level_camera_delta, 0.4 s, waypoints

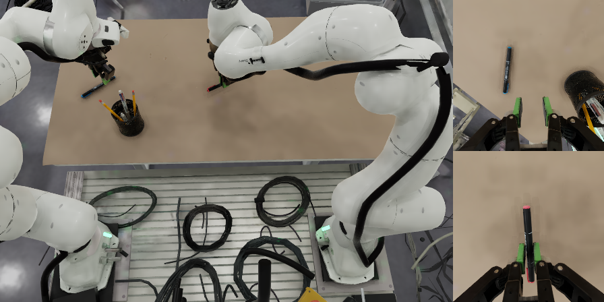R 8 1000 711, 0 100 -1, 49 0 -87, 10. L -374 923 671, -7 100 -1, 79 5 -61, 31. Camera 1049, 1 91 42, 100 -1 0

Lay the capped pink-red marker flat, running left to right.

R503502537500526499490 L467531524500510495499
